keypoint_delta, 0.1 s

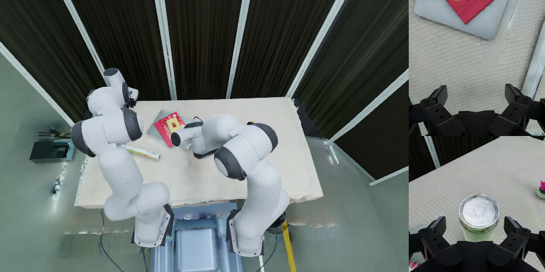R 43 1108 688, 50 64 58, 75 2 -66, 85. L -428 1068 774, 0 100 0, -7 0 -100, 85. Camera 1230, 2 87 50, 100 -2 0

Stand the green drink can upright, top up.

R483451474500505497500502496 L500500500500500496500500505
